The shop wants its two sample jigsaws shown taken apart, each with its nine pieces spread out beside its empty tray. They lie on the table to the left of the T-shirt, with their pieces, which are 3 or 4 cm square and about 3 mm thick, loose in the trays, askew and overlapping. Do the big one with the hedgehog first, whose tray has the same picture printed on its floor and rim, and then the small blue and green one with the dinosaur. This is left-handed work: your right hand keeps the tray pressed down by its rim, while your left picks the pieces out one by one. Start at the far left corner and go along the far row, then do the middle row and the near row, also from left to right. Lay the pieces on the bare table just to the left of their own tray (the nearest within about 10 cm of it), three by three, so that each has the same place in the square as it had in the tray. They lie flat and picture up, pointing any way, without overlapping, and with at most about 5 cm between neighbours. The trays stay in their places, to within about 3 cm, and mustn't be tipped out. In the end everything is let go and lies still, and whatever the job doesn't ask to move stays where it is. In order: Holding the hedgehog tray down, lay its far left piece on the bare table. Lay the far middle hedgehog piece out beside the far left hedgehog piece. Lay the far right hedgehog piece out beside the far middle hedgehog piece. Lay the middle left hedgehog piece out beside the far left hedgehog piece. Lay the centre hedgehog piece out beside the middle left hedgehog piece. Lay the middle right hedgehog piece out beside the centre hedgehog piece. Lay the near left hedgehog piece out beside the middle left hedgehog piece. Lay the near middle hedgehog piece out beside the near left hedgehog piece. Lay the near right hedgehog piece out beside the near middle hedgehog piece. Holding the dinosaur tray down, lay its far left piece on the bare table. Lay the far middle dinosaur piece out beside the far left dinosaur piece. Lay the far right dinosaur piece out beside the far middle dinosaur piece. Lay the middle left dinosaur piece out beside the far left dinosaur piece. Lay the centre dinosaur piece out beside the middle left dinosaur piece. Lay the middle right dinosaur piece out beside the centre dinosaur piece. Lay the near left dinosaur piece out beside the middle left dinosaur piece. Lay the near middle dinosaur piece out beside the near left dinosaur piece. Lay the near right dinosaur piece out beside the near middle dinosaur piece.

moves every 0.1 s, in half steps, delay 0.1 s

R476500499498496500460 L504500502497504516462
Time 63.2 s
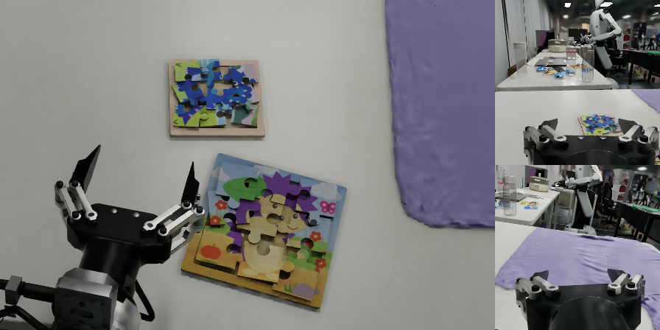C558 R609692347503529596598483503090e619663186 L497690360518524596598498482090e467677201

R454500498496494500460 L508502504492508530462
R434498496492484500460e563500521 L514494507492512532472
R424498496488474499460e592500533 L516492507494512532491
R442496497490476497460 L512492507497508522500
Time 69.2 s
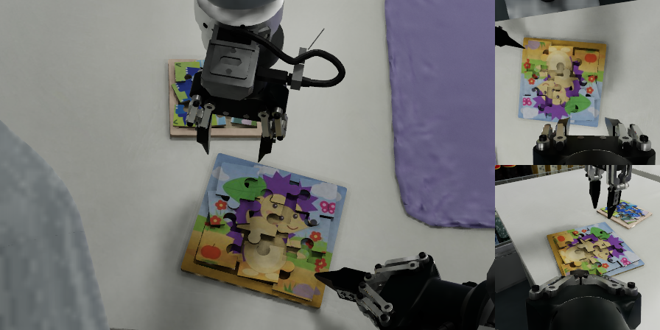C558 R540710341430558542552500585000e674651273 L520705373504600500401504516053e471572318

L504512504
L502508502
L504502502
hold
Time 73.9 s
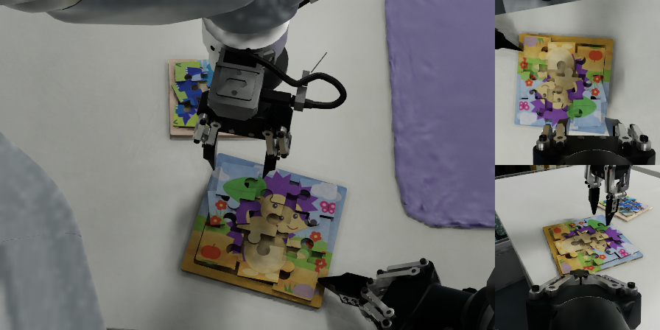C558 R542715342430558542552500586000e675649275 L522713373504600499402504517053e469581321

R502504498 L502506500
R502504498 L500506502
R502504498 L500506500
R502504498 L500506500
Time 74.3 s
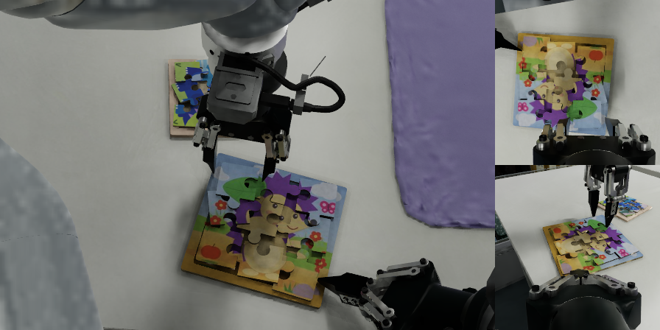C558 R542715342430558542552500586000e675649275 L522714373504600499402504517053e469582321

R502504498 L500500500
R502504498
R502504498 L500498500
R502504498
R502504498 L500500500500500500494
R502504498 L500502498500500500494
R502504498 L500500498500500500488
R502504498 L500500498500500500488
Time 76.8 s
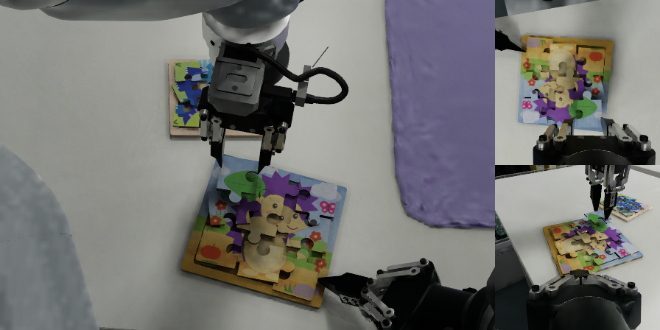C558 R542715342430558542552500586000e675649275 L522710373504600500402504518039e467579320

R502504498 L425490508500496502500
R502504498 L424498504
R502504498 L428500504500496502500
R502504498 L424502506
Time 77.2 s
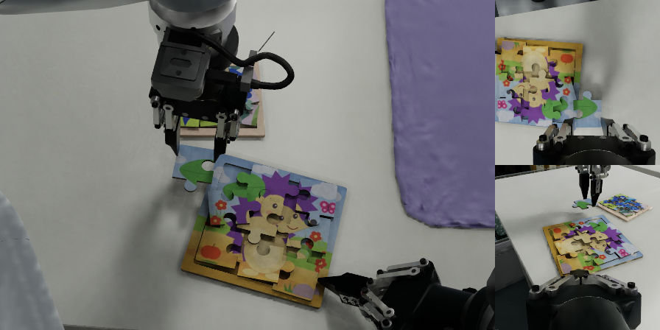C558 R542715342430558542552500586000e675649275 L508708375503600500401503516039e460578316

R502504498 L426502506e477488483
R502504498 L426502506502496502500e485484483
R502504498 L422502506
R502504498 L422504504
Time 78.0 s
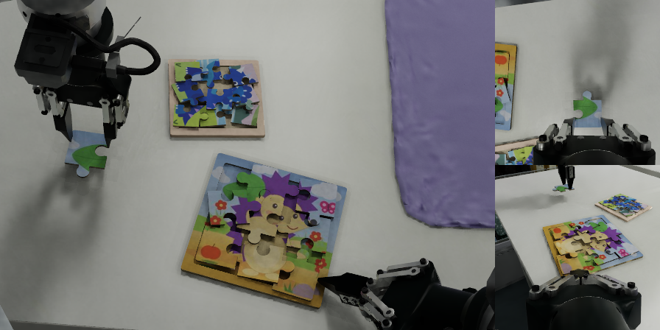C558 R542715342430558542552500586000e675649275 L480709377502600502401502514039e452576310

R502504498 L456508502e510490503
R502504498 L466512498e522488509
R502504498 L466510502
R502504498 L468510502
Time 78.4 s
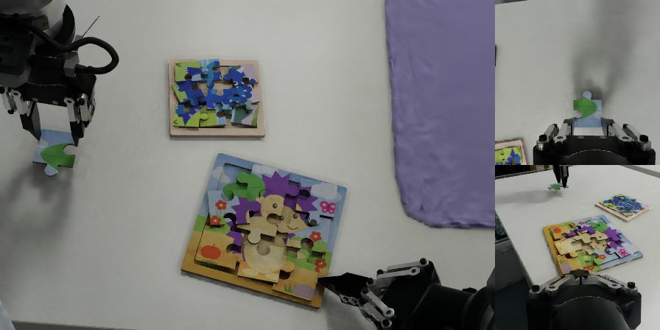C558 R542715342430558542552500586000e675649275 L472710378502600503401502514039e453575310

R502504498 L478510499e523490511
R502504498 L480512495e533486514
R502504498 L482506497
R502504498 L484506501
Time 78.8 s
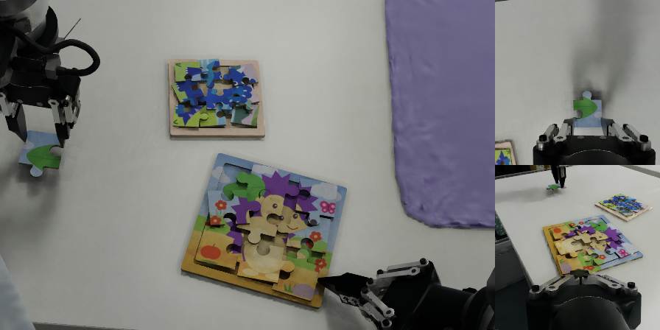C558 R542715342430558542552500586000e675649275 L469712378502600502401502514039e457574312

R502504498 L490512499e527494513
R502504498 L490516499e535496518
R502504498 L486512495
R502504498 L490506497
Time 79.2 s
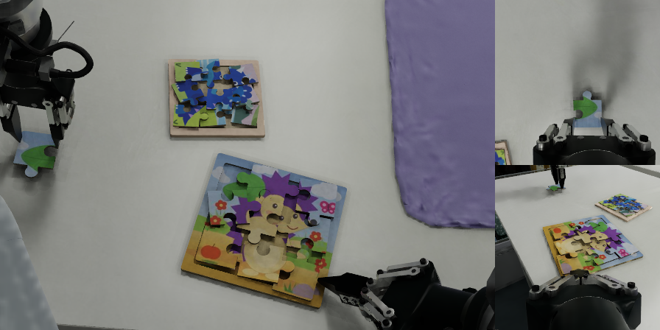C558 R542715342430558542552500586000e675649275 L467713379502600503401502514039e460573314

R502504498 L496504496
R502504498 L498504496
R502504498 L498504496
R502504498 L500504496
R502504498 L500504498
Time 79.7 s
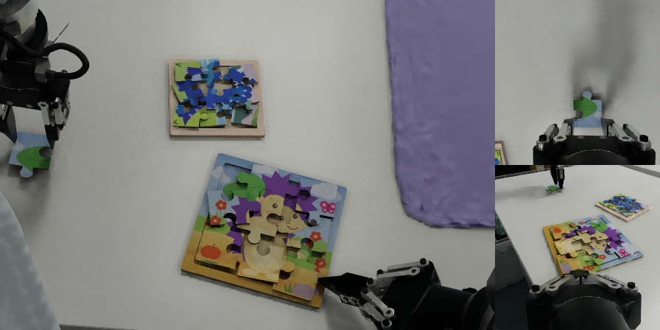C558 R542715342430558542552500586000e675649275 L466714379502600503401501513039e461573314

R502504498
R502504498
R502504498
R502504498
R502504498
R502504498 L500502500
R502504498 L500504500e524494509
R502504498 L500506500e529494512
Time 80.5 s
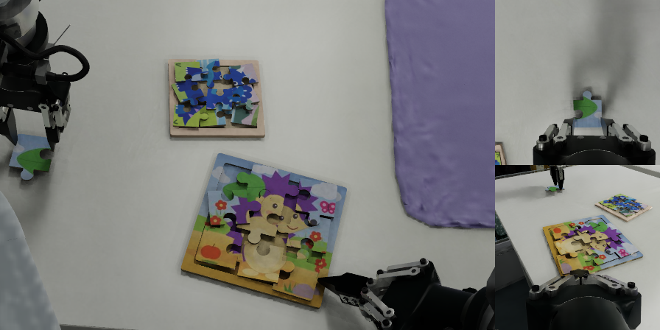C558 R542715342430558542552500586000e675649275 L467714379502600502401502513039e461573314

R502504498 L494506500
R502504498 L494506500
R502504498 L498506498
R502504498 L500506500
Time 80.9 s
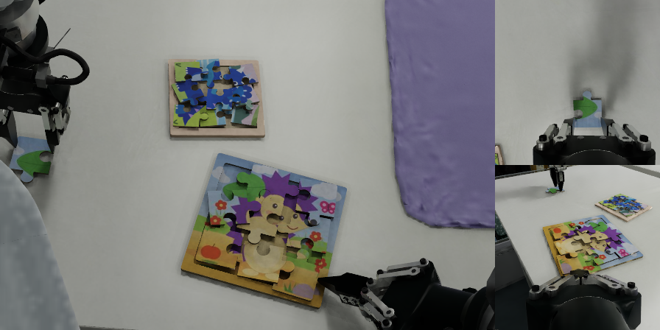C558 R542715342430558542552500586000e675649275 L466716378502600502401501513039e465573316

R502504498 L500506500e514500507
R502504498 L500508498e514500507
R502504498 L500500500
R502504498
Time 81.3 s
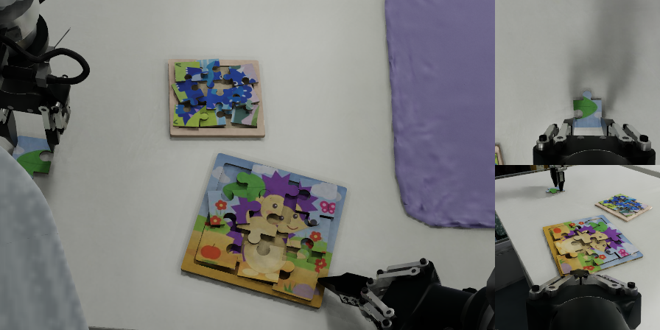C558 R542715342430558542552500586000e675649275 L466716379502600502401501513039e466573317

R502504498
R502504498
R502504498 L500500500500500500514
R502504498 L500500500500500500508
R502504498 L498500500500500500505
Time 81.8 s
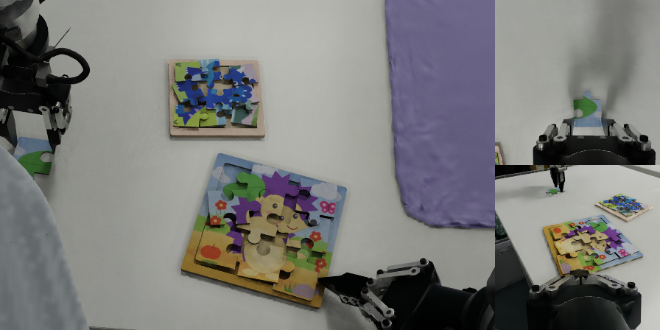C558 R542715342430558542552500586000e675649275 L466716379502600502401501513044e466573317

R502504498 L500500500
R502504498
R502504498
R502504498
R502504498
R502504498
R502504498
R502504498 L504490498
R502504498 L508480498
R502504498 L532470498
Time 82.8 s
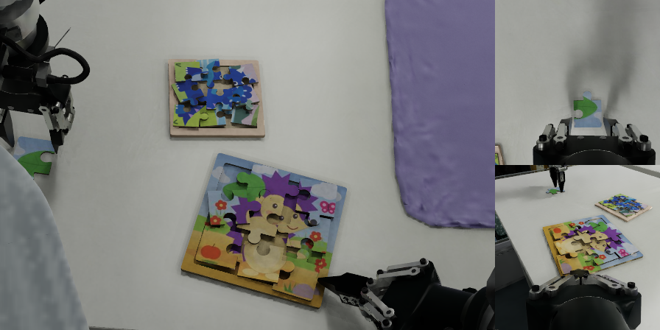C558 R542715342430558542552500586000e675649275 L467715379502600502401501513047e467572316

R502504498 L550468499500504502500
R502504498 L570476496500506500500
R502504498 L576484494500506500500
R502504498 L573488492
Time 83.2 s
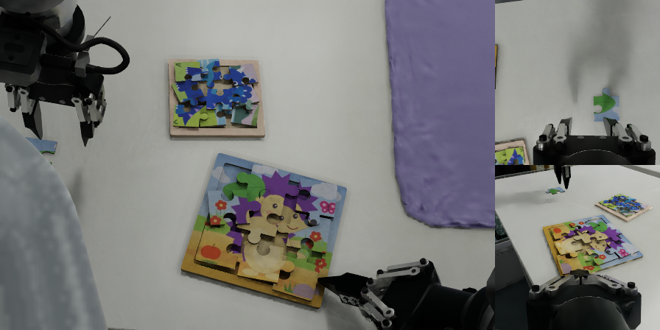C558 R542715342430558542552500586000e675649275 L476710378501600502401500515047e471567316

R502504498 L574490494500506500500
R502504498 L574492496e512496503
R502504498 L574496496500506500500e504502502
R502504498 L578498494
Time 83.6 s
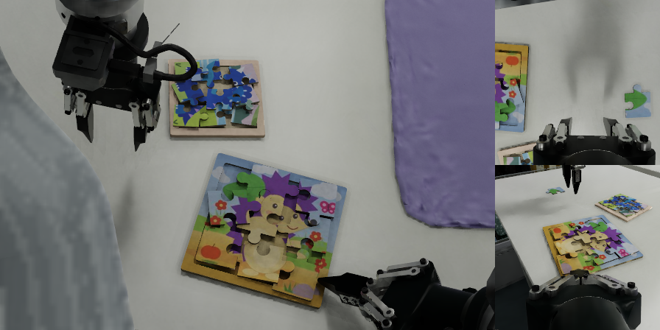C558 R542715342430558542552500586000e675649275 L490709377500600502402499518047e477565317

R502504498 L581500490498506500500
R502504498 L577500490498506500500
R502504498 L575502492498506500500e498516508
R502504498 L573504492e487524509
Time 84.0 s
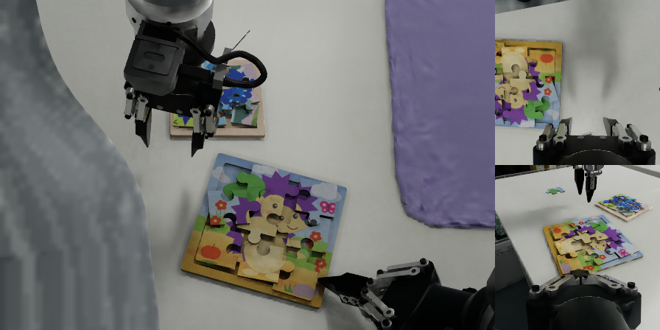C558 R542715342430558542552500586000e675649275 L504708376499600501402499521047e482566318

R502504498 L581504492498504496500
R502504498 L574502494500506498500
R502504498 L562502495e503522512
R502504498 L554502497500504500500e487528511
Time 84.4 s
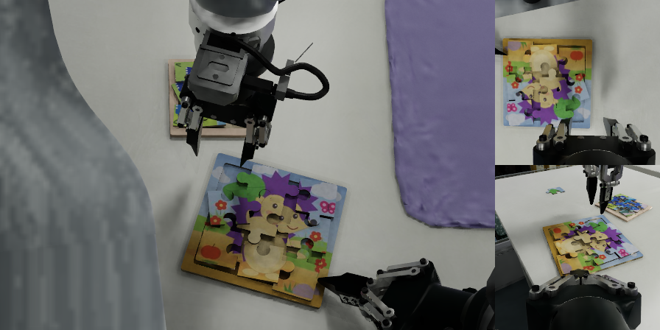C558 R542715342430558542552500586000e675649275 L518709375499600501403499524047e483569320

R502504498 L548502495
R502504498 L536502498
R502504498 L526504499e488524507
R502504498 L522504499e477530509
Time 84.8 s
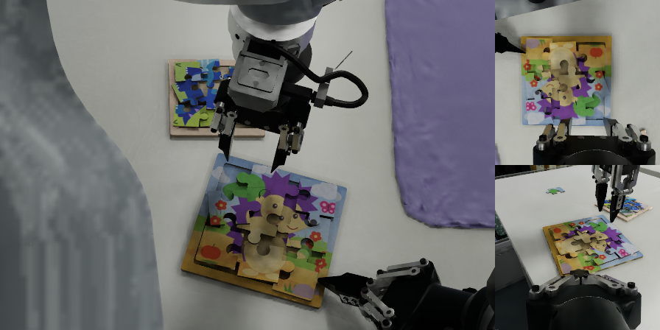C558 R542715342430558542552500586000e675649275 L525710374499600501403499525047e483572321

R502504498 L524504497498502498500
R502504498 L522502497
R502504498 L518504501
R502504498 L518504499e484526505
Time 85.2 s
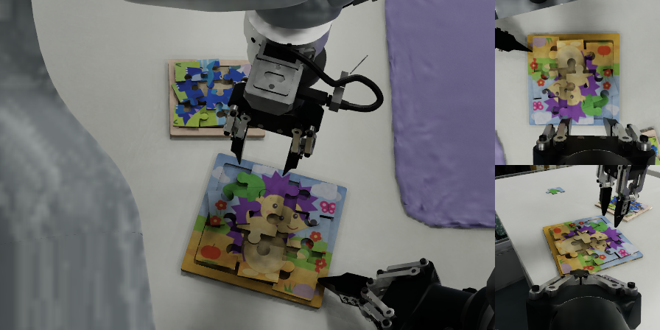C558 R542715342430558542552500586000e675649275 L529711374499600500403499526047e481576323

R502504498 L518504499e478530505
R502504498 L516502497
R502504498 L510498501
R502504498 L502498502
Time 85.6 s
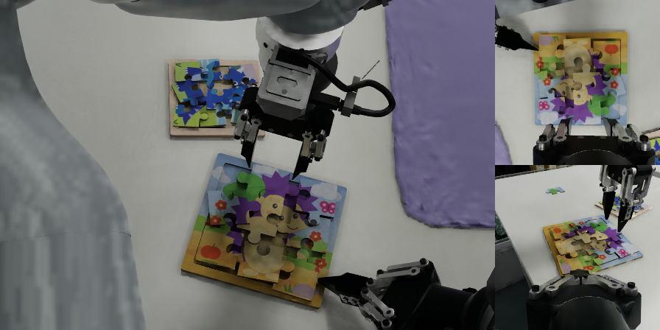C558 R542715342430558542552500586000e675649275 L531712373499600500403499526047e479580323

R502504498
R502504498
R502504498
R502504498
R502504498
R502504498
R502504498 L500508500
R502504498 L498516500500498500500
R502504498 L500516500
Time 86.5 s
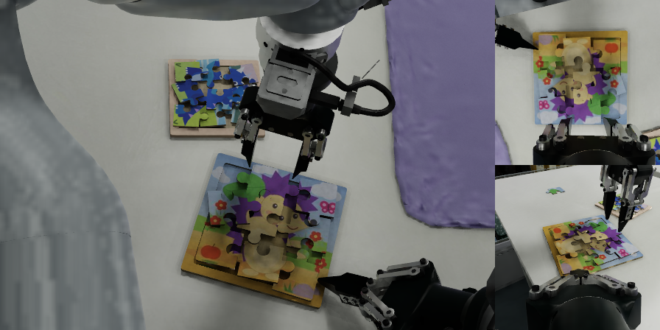C558 R542715342430558542552500586000e675649275 L531712374499600500403499526047e478581324

R502504498 L500514500e484524503
R502504498 L498510502e482526503
R502504498 L504506498
R502504498 L504502500500500500494
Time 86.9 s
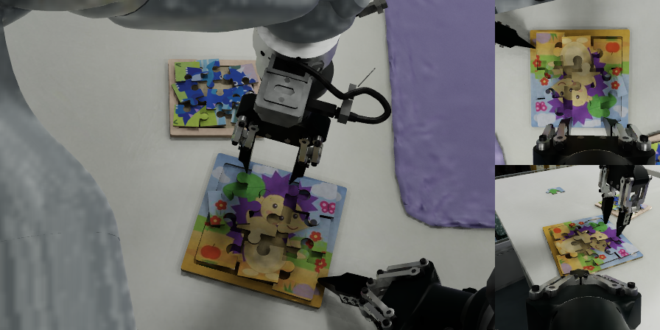C558 R542715342430558542552500586000e675649275 L531715373499600500403499525047e476584324

R502504498 L502500502500500500494
R502504498 L500500502500500500488
R502504498 L500500502502500500488
R502504498 L500500502502500500488
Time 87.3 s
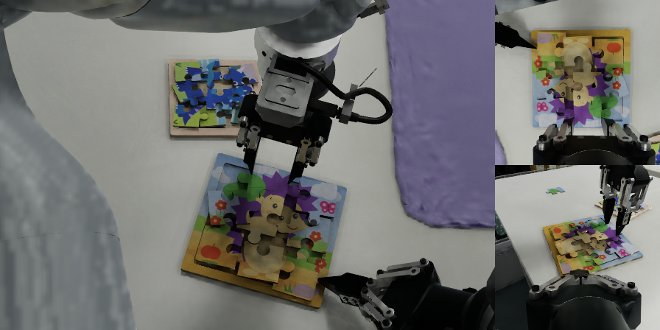C558 R542715342430558542552500586000e675649275 L531715373499600500403499525040e476584324

R502504498 L500500502500500500488
R502504498 L500500502500500500494
R502504498 L500500502500500500494
R502504498 L500500502500500500494
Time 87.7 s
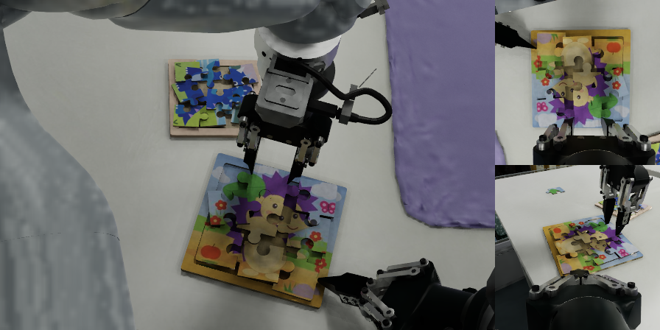C558 R542715342430558542552500586000e675649275 L531715373499600500403499525039e476585324

R502504498 L500500502500500500504
R502504498 L500498502
R502504498 Le486512499
R502504498 L500494500e482512499
R502504498 L502490500
R502504498 L502480498
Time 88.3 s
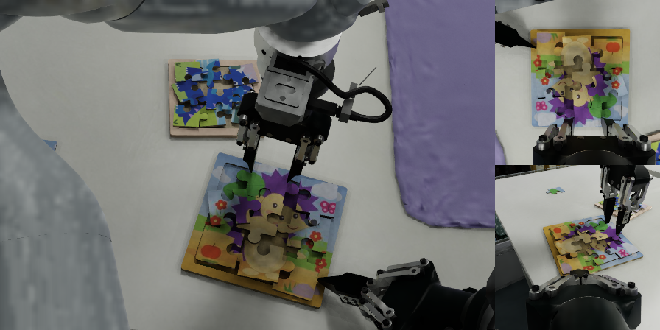C558 R542715342430558542552500585000e675649275 L531715374499600500403499525039e475586324

R502504498 L500474498
R502504498 L500480498
R502504498 L500492498
R500504498 L500498496
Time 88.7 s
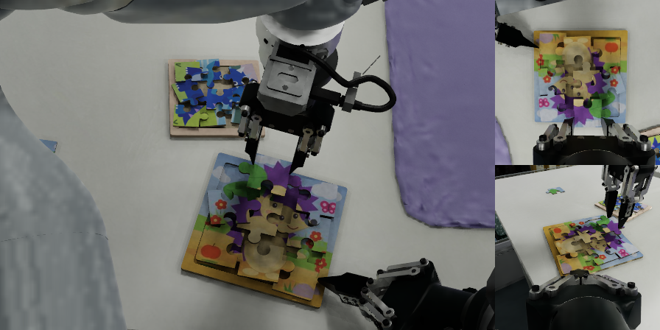C558 R542715342430558542552500585000e675649275 L531711374499600500403499525039e474584323

R500504498 L500498496
R502504498 L500498496
R502504498 L500498496
R500504498
R500504498
R502504498
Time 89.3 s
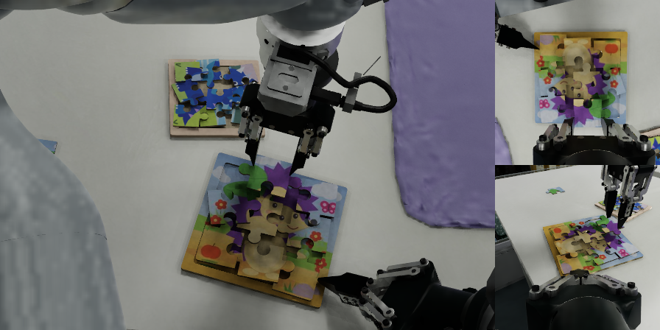C558 R542715342430558542552500585000e675649275 L531711374499600500403499525039e473584323

R502504498
R500504498 L470494502502496500500
R500504498 L442488505502494500500
R502504498 L450490505
R502504498 L450496501500494500500
R500504498 L440500501502494500500
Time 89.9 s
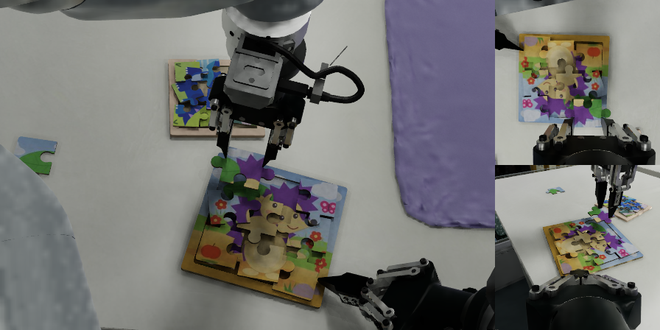C558 R542715342430558542552500585000e675649275 L523709374500600501403499522039e467582321

R500504498 L420500506502490502500
R502504498 L452500501
R502504498 L454502503502496500500
R500504498 L440502505502494500500
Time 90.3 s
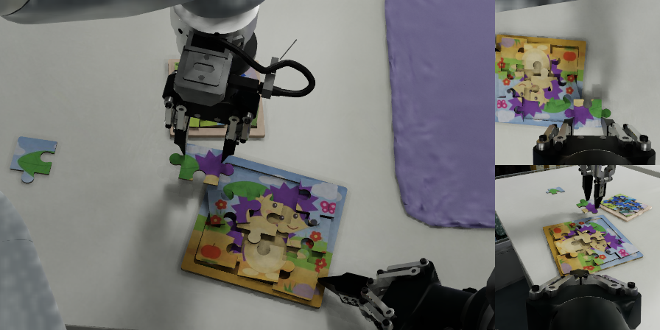C558 R542715342430558542552500585000e675649275 L512709375499600502402499518039e460582317

R500504498 L420502504502490500500e469486478
R502504498 L452502503e493480488
R502504498 L448504503502496502500
R500504498 L442508505502494500500
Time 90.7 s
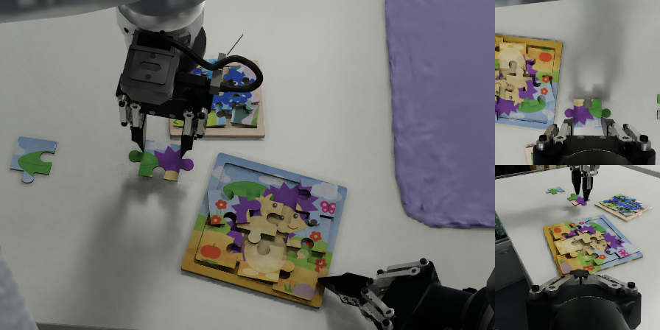C558 R542715342430558542552500585000e675649275 L500709376500600503401499514039e455580314

R500504498 L432508504500492500500
R502504498 L450506503e494490492
R502504498 L464510504500496500500e506486498
R500504498 L464512504
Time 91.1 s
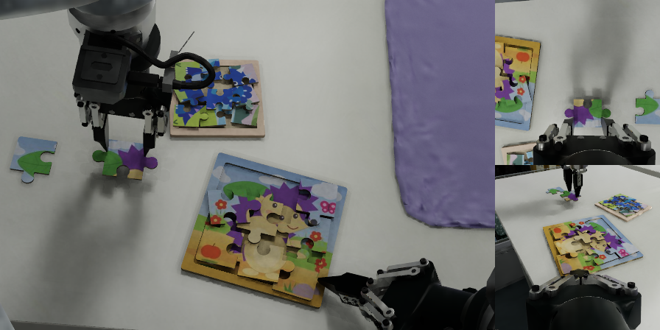C558 R542715342430558542552500585000e675649275 L491711376501600503401500510039e452580311

R500504498 L466512504
R502504498 L474510503
R502504498 L480510499e516486505
R500504498 L486508499e524480507
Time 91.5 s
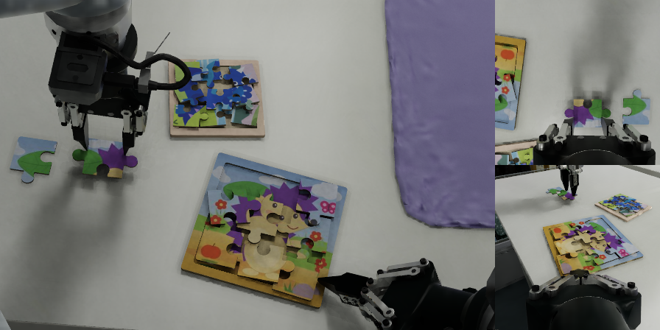C558 R542715342430558542552500585000e675649275 L486713377500600504400500509039e451579311

R500504498 L484508501
R502504498 L488510503
R502504498 L490514501
R500504498 L490514499e524490509
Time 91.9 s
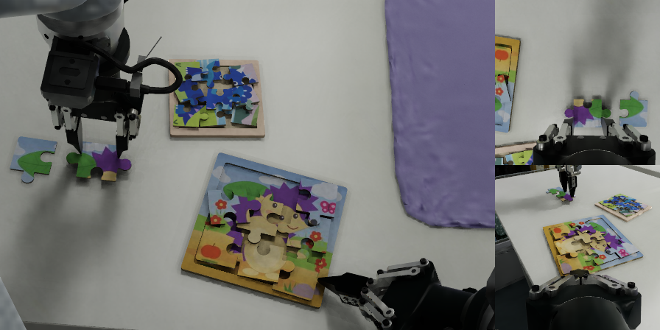C558 R542715342430558542552500585000e675649275 L484714377500600504400500509039e454577312

R500504498 L492508500502498502514e530484510
R502504498 L490502501502498504509
R502504498 L494502500500500502505
R500504498 L496502500
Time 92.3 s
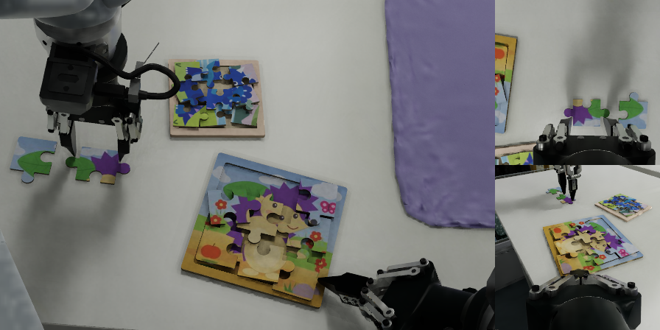C558 R542715342430558542552500585000e675649275 L483715377500600504400499508048e457576313

R500504498
R502504498
R502504498
R500504498
R500504498
R502504498
R502504498 L506488498
R500504498 L512478497
R500504498 L538470494
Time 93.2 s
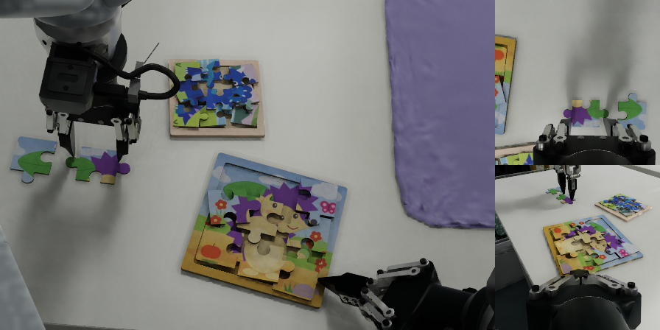C558 R542715342430558542552500585000e675649275 L483715377499600504400499508048e458575314

R502504498 L561470489498504498500e540464504
R502504498 L552478493e538472506
R500504498 L544486492
R500504498 L553492487500502500500
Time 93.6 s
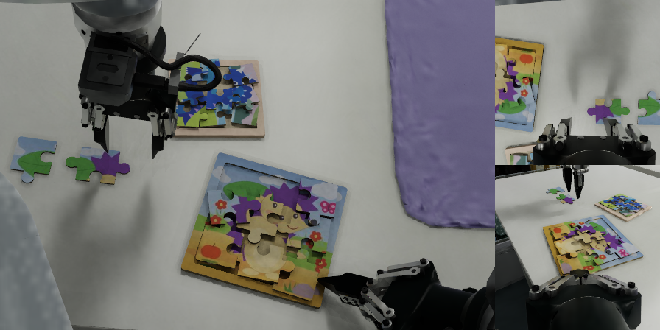C558 R542715342430558542552500585000e675649275 L493710375500600503401500510048e464570314

R502504498 L575492484
R502504498 L553492491
R500504498 L551494491498504498500
L561496489
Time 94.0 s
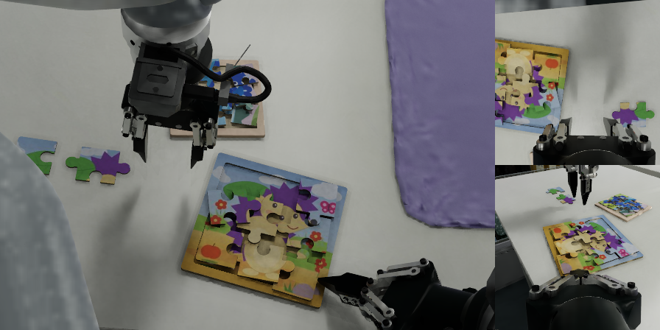C558 R542715342430558542552500585000e675649275 L503709372500600502401500511048e469569316

R502504498 L581496486498506496500e513510511
R502504498 L553498489e494516506
R500504498 L553500487
R500504498 L563502487500502498500
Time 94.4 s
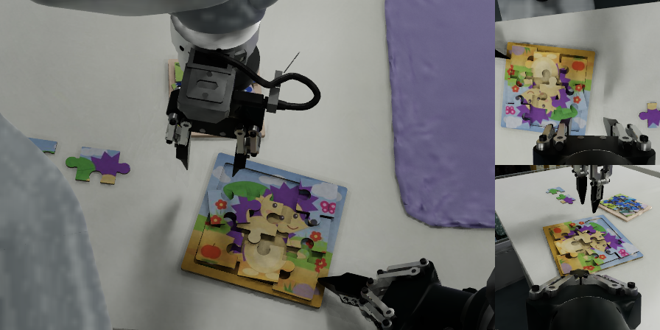C558 R542715342430558542552500585000e675649275 L515709370502600501401501514048e472570317

R502504498 L581502482498506498500e515520515
R502504498 L551500487e493524510
R500504498 L555502489
R500504498 L557502491500502496500
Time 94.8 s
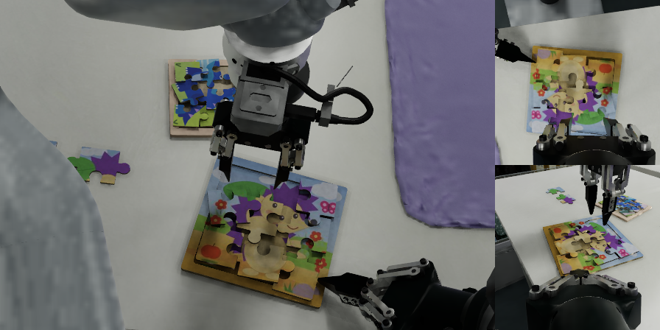C558 R542715342430558542552500585000e675649275 L526709368502600500401502516048e474573320

R502504498 L563502487e505526512
R502504498 L547500489e493532510
L537500490498502496500
L530502494
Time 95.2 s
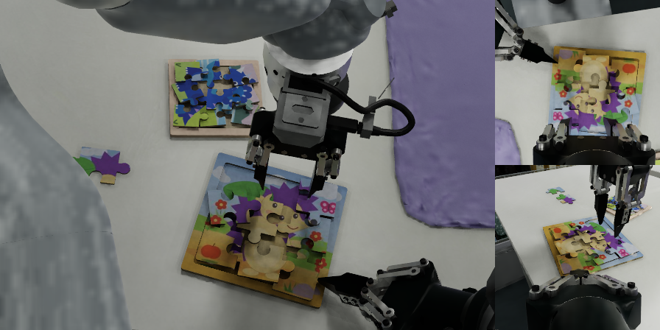C558 R542715342430558542552500585000e675649275 L535710366503600500402503517048e475577322

L524504497
L524504497e492530508
R500504498 L520504497e484536507
L522504495
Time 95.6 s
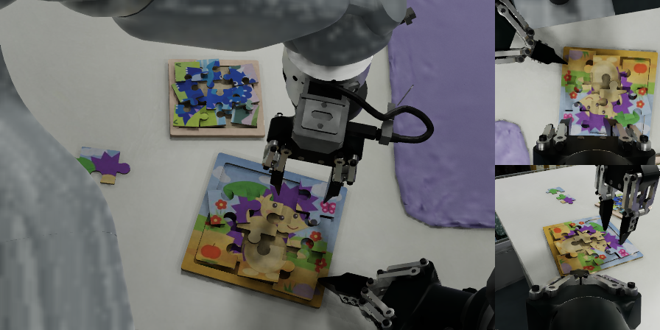C558 R542715342430558542552500585000e675649275 L539711365503600500402503518048e476580323

R502504498 L520502497
R502504498 L518500499
L514500499e490526503
L510500501e486526503
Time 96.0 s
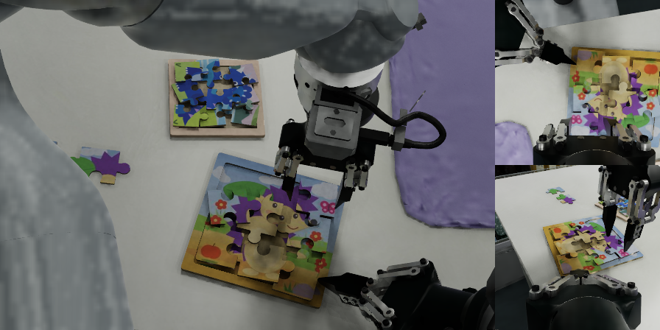C558 R542715342430558542552500585000e675649275 L542712364504600500402503518048e475583324

R500504498 L508500498
L504498500
R502504498
R502504498
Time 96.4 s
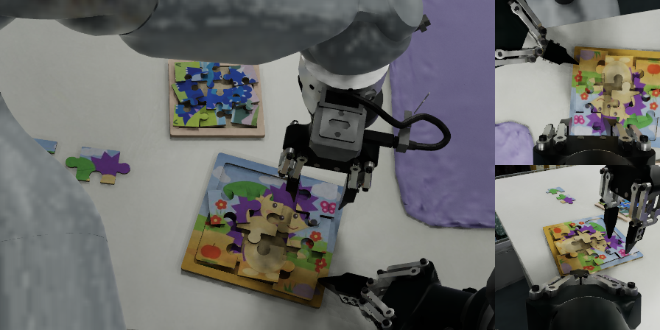C558 R542715342430558542552500585000e675649275 L543712364504600500402504518048e474586324

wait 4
L500506500
L500514502
L500516502
L500514502e490528503
L498510500e486528501
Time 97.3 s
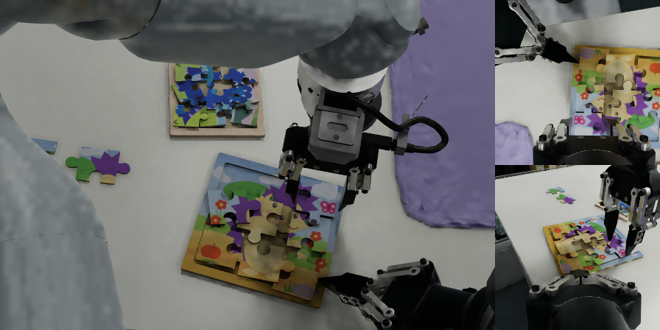C558 R542715342430558542552500585000e675649275 L543714365504600500402504518048e474588324

L502508498
L502502500498500500494
L502502500498500500494
L500502500500500500488
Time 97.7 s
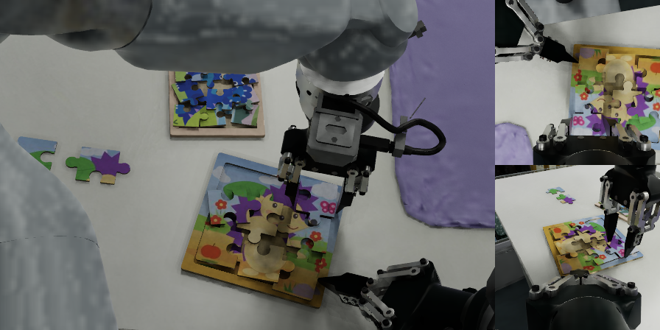C558 R542715342430558542552500585000e675649275 L543715365504600500402504518045e472591325

L500502498500500500488e490516499
L498502498500500500488e488518499
L500500498498500500488
R500504498 L500496498500500500494
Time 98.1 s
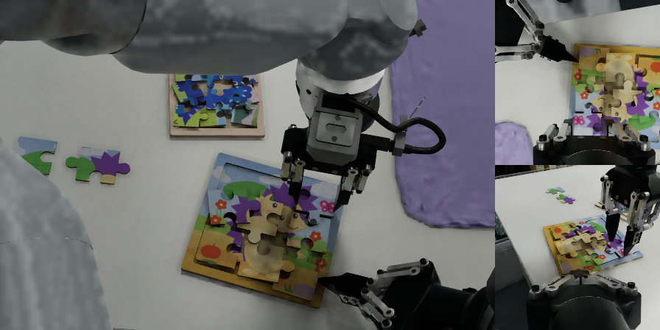C558 R542715342430558542552500585000e675649275 L543715365504600500402504518039e471592324

L500490500500500500494
R502504498 L498482500500500500494
R502504498 L498472504500500500504
L498478504e486504495
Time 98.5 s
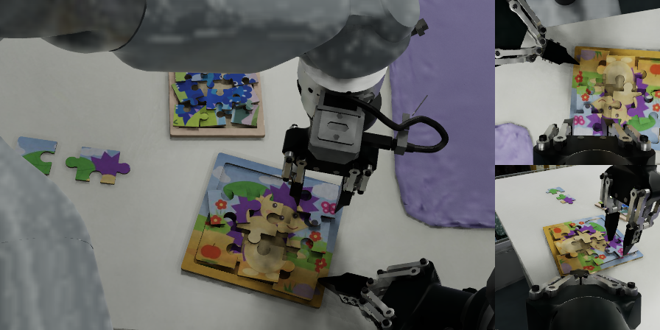C558 R542715342430558542552500585000e675649275 L543713364504600499402504518039e471592324

L502488506e488510497
L502498502
L502498500
L502496502
